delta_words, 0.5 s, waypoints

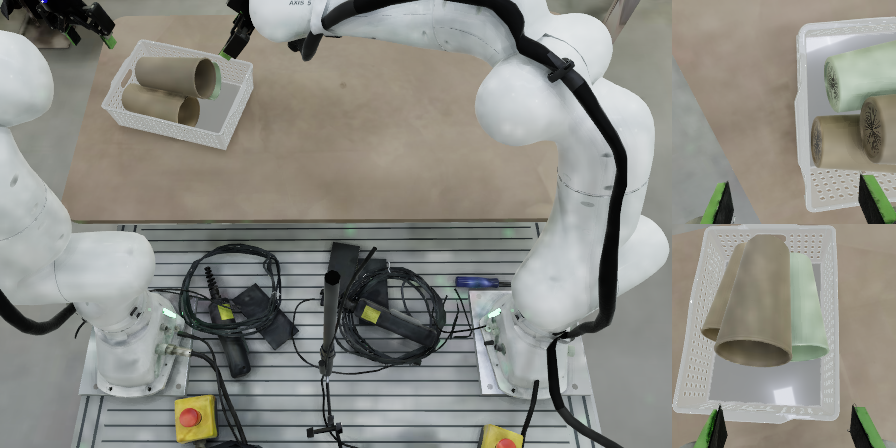R -230 797 799, -57 81 11, 21 1 98, 87. L -535 841 837, 15 99 -4, 95 -15 -27, 87. Camera 997, -2 90 43, 100 2 0

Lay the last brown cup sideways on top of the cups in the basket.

done
